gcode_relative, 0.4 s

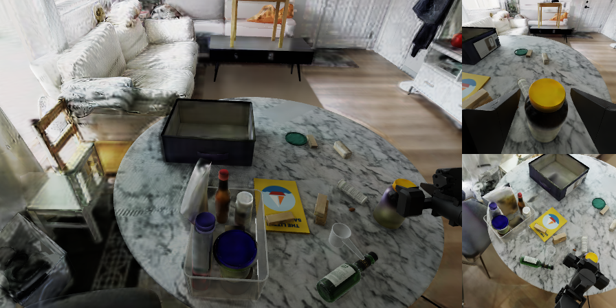R 352 -201 148, 80 -46 -39, -50 -87 0, 67. Camera 289 462 608, 59 -51 -62, -63 -77 4

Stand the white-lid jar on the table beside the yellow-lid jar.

G91 G1 X28.5 Y60.4 Z16.2 A3.3 B3.5 C5.5 S67.1
